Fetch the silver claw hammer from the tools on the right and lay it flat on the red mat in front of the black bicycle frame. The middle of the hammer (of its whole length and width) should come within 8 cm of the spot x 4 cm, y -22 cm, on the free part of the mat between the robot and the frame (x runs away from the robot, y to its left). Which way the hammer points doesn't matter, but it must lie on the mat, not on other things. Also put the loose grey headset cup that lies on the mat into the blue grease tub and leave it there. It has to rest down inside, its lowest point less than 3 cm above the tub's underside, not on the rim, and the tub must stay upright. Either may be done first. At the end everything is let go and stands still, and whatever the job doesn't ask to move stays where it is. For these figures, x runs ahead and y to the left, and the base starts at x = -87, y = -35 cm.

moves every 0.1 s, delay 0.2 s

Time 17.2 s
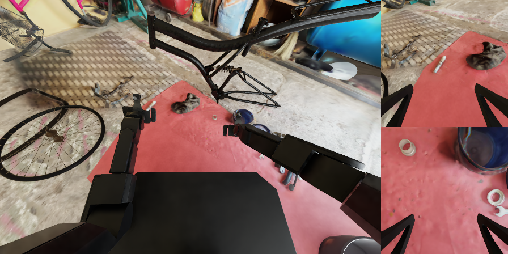C560 R567671339503592539600500491099e601582271 L438627352490551585599516502099e433605233

B520496512
B520496512
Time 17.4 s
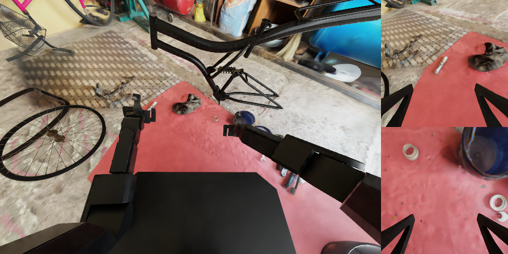C560 R567671339503592539600500491099e601582271 L438627352490551585599516502099e433605233

B520495512
B520495513
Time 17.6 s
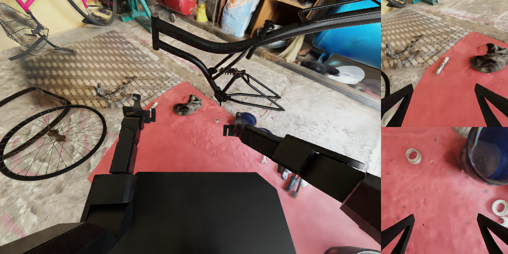C560 R567671339503592539600500491099e601582271 L438627352490551585599516502099e433605233

B521495513
B521496513
